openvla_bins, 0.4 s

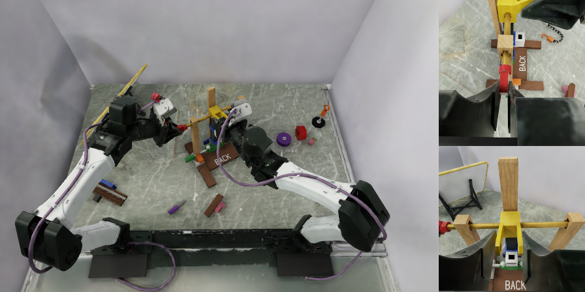R 2 -92 844, -49 -76 42, 87 -41 27, 34. L -130 -51 842, 80 -21 56, 51 75 -43, 10. Camera 963, 1 -51 -86

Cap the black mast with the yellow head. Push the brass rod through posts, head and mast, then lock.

127 128 128 128 128 128 100 134 125 130 128 128 128 0
